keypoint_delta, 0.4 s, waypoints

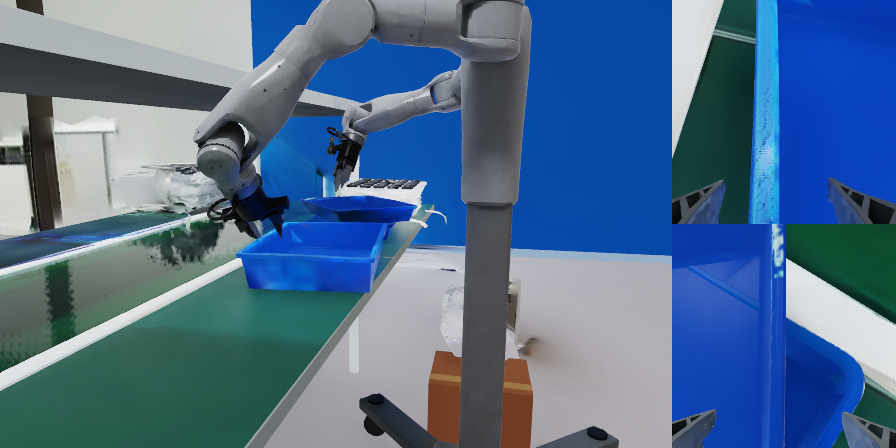R 10 153 1640, -27 88 -39, -33 29 90, 52. L -143 210 1069, 24 77 59, 97 -20 -14, 43. Camera 269, 0 17 99, 100 1 0

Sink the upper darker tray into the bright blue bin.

R497523474495514526501498506 L512465496482508507470492509
